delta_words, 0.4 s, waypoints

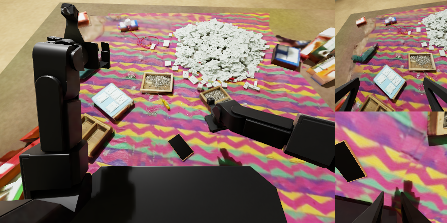R 200 611 257, 0 100 0, 97 0 26, 25. L -240 305 386, -9 55 83, 99 15 1, 99. Base. Camera 751, 0 87 49, 100 1 0

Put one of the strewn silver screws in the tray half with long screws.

R right 0 L right 0 close 1 B520499502
